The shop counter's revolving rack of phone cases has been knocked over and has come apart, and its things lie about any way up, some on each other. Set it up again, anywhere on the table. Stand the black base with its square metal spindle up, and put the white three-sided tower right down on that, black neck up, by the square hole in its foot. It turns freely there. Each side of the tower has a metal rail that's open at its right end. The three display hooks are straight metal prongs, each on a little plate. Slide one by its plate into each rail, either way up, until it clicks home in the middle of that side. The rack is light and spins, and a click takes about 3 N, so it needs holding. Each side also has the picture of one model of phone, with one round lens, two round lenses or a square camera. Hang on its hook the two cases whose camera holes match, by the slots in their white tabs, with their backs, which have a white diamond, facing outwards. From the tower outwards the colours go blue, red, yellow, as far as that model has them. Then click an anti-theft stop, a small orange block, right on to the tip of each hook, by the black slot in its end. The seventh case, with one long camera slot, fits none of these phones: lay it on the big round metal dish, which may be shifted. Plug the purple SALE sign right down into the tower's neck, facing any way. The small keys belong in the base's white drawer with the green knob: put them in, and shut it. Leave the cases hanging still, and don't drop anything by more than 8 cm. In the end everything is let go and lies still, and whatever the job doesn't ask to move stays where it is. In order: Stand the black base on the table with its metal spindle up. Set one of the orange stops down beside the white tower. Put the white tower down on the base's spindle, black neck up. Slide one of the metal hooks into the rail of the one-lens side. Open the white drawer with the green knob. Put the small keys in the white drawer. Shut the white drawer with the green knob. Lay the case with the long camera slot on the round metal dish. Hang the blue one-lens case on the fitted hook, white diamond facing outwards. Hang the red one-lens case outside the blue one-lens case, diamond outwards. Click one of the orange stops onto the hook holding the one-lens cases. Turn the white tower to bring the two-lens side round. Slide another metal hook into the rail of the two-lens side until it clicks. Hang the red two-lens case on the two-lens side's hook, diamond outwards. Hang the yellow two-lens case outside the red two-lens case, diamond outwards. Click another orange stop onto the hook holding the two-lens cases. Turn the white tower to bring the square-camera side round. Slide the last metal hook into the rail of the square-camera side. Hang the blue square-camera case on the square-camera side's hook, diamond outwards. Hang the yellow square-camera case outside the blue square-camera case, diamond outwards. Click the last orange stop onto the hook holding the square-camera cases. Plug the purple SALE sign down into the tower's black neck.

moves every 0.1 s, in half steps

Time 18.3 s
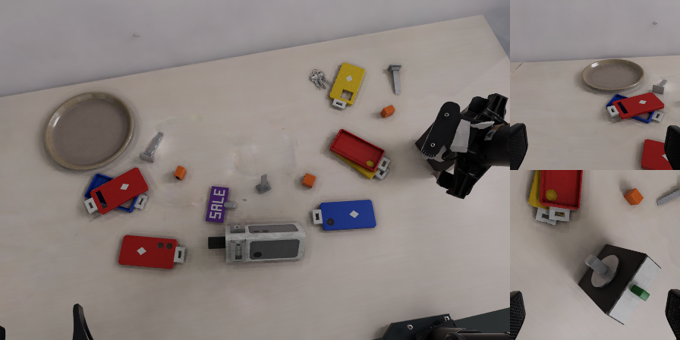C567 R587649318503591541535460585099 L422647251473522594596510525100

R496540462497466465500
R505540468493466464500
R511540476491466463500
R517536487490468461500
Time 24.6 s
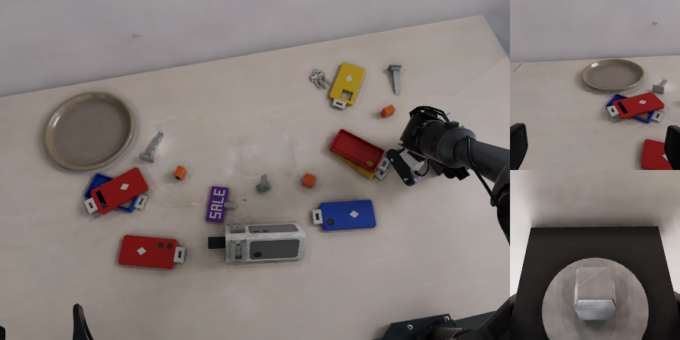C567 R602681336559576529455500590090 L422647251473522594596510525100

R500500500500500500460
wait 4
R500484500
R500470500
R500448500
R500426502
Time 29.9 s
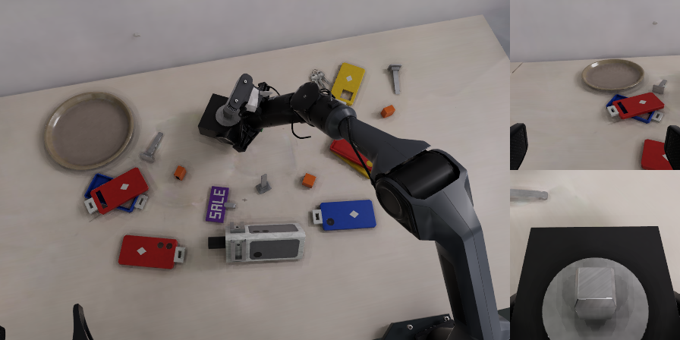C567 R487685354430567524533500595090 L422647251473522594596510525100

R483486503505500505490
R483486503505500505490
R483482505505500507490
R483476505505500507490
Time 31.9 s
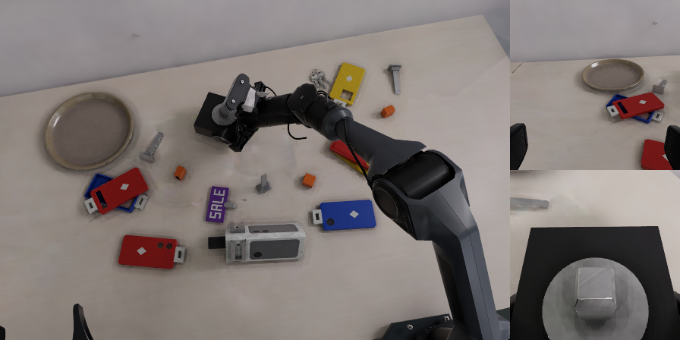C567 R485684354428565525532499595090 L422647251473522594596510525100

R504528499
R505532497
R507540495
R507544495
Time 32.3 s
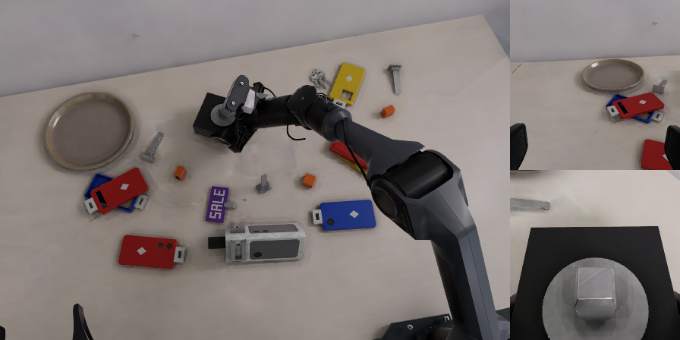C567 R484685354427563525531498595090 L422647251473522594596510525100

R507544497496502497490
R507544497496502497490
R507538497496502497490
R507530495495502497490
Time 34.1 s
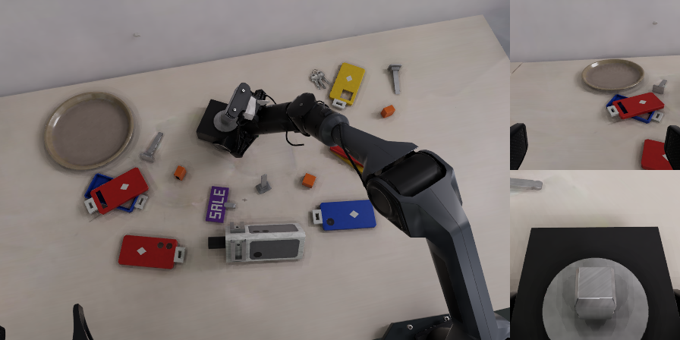C567 R485691354428565525533499594098 L422647251473522594596510525100

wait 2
R511490496
R522480492
R537470487
R546466485
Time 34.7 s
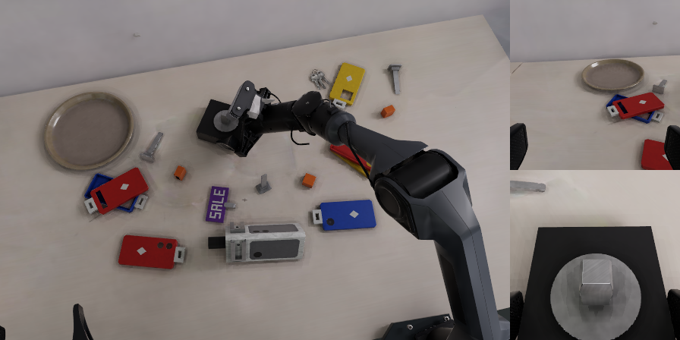C567 R487688353429565526533499594098 L422647251473522594596510525100

R555460483499502496500
R557456479498504491500
R550460484499510484500
R545466491501516476500
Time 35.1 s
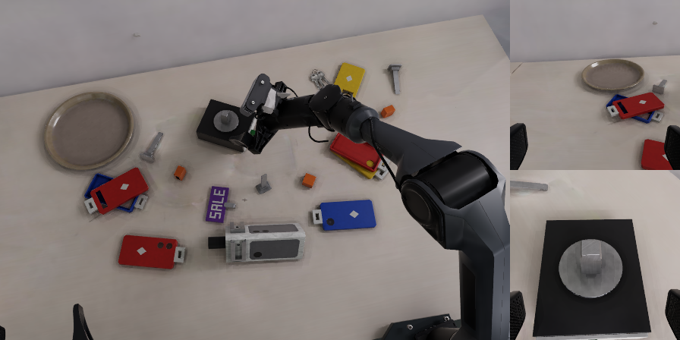C567 R497679351433568529536496593098 L422647251473522594596510525100

R537470510508526473500
R530470523514530472500
R513466525519530479500
R505462527521530486500
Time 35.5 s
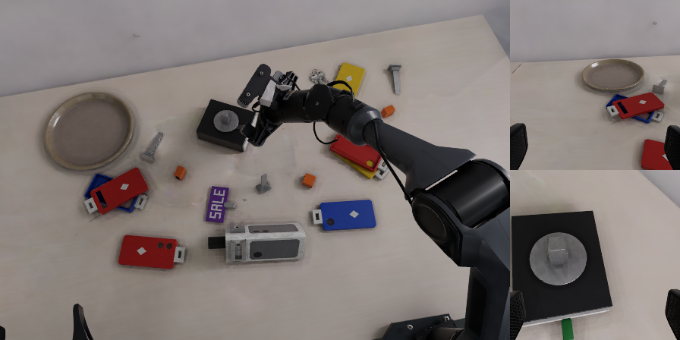C567 R501672354449574544549483585098 L422647251473522594596510525100

R490456529525526497500
R478450528528522504500
R462450517529514510500
R450452506527510516500
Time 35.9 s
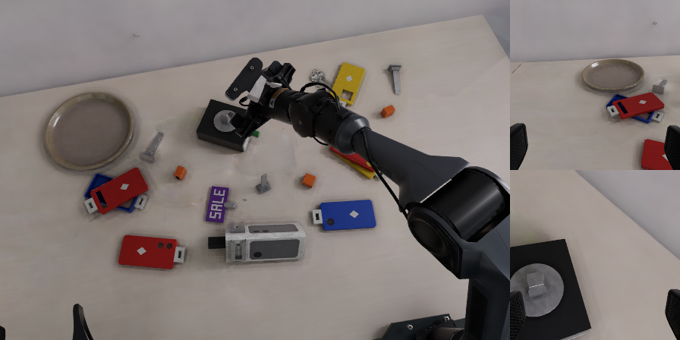C567 R499666358455568558558473577098 L422647251473522594596510525100

R435464489523500519500
R426476472516492522500
R425496456508486518500
R426512444505486517500
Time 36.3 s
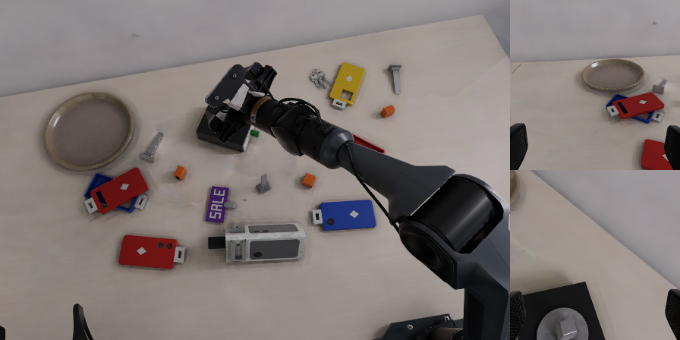C567 R486661354446555564560471575098 L422647251473522594596510525100

R451516459498486512500
R464520468496488509500
R463534460491484506500
R460548445487478505500
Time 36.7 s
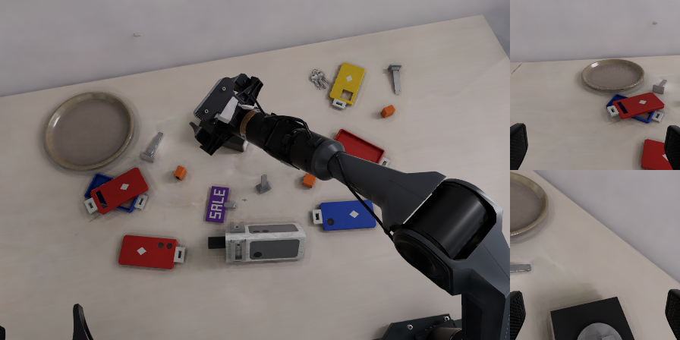C567 R480661348439552560558476578098 L422647251473522594596510525100

R453560431481476504500
R462554439484480501500
R468558436484482499500
R475564434482482498500
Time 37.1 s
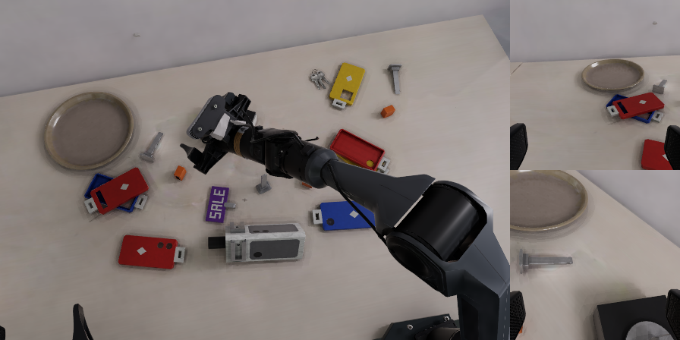C567 R474666340433554551551483585098 L422647251473522594596510525100

R476572428478482496500
R482566439480484496500
R487560444483486494500
R492554449485488495500
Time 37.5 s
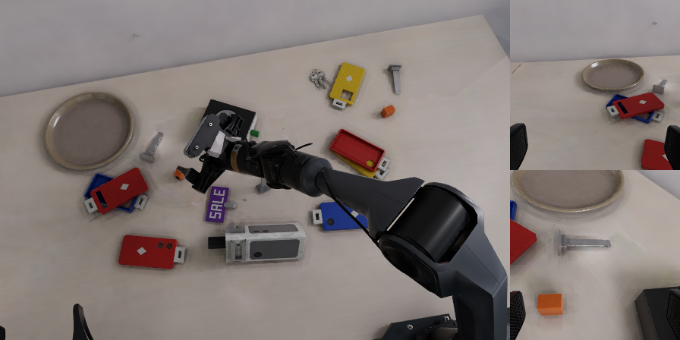C567 R471674331430559540543491590098 L422647251473522594596510525100

R495552454485490493500
R498548459487492493500
R499544463489492494500
R499540467491492494500
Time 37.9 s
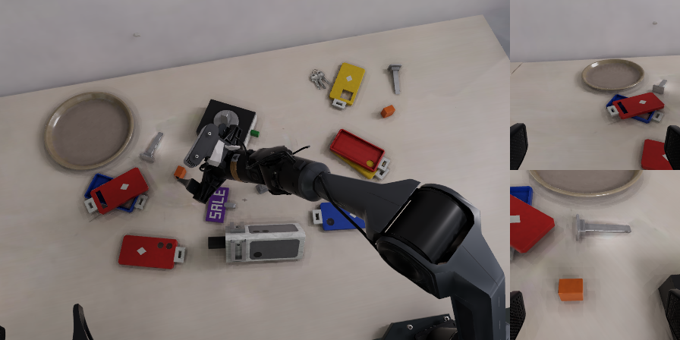C567 R471678326429562534540495591098 L422647251473522594596510525100

R500538471491492494500
R499538473491494494500
R500538471491494496500
R500536471491494496500
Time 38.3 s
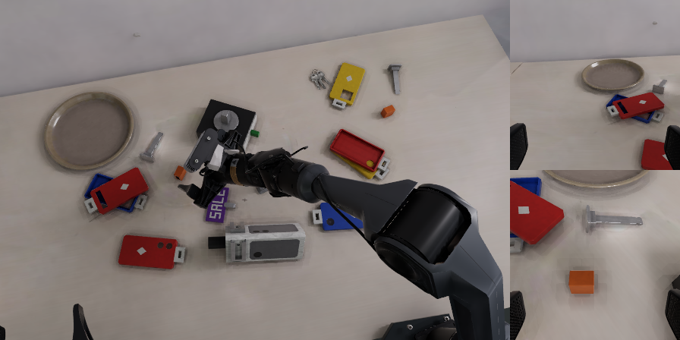C567 R471680324429563531538497592098 L422647251473522594596510525100

R501532476493494496500
R502528482495496497500
R501526486497498495500
R503526486497498495500
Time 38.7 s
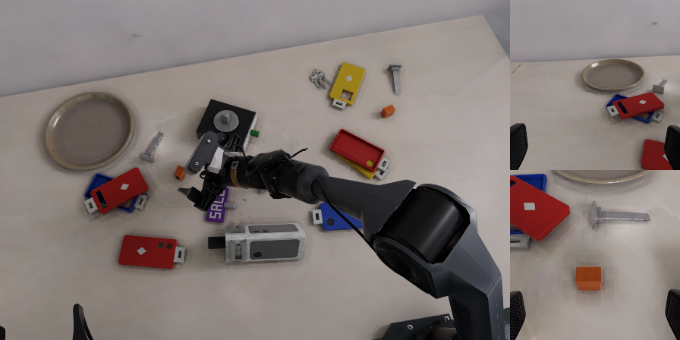C567 R471681322429564530537499593098 L422647251473522594596510525100

R502524488497498495500
R504524491497498495500
R502520492
R501512494
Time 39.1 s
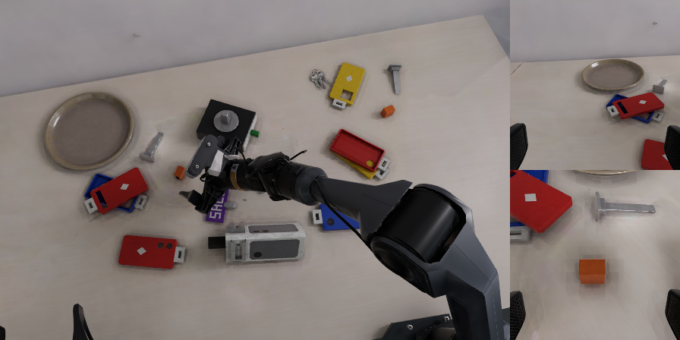C567 R471683322430565529537499593098 L422647251473522594596510525100

R501506496
hold
hold
hold
R489508504500502500460
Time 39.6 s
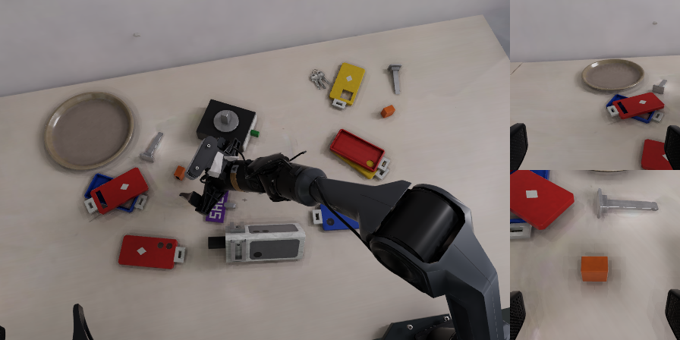C567 R471684321430566528537499593098 L422647251473522594596510525100

R476516509500504502460
R469520514500504502462
R470516518502504502482
R480506516502504500494
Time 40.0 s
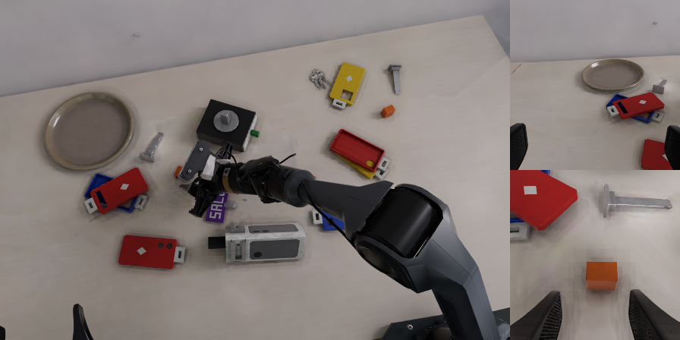C567 R467689321430566527536500593046 L422647251473522594596510525100

R484504517
R484502517
R484504517
R489502514
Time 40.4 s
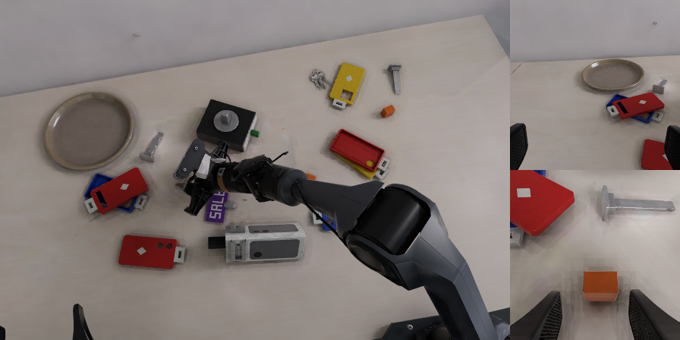C567 R464690323430566527537500593046 L422647251473522594596510525100

R489502512
R489502514
R487502516
R487502514
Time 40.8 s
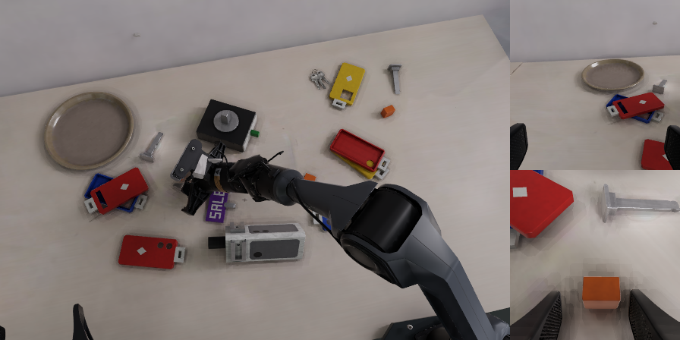C567 R463692323430566527536500593046 L422647251473522594596510525100

R491498512
R496496511
R498492510
R498492512
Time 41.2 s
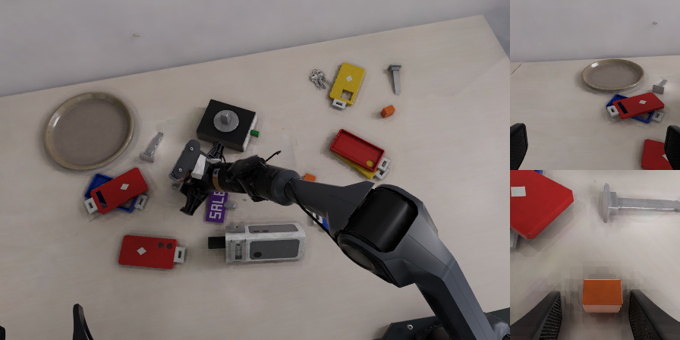C567 R462693323430566527536500593046 L422647251473522594596510525100

R498492512
R498492510
R500494508
R501496506
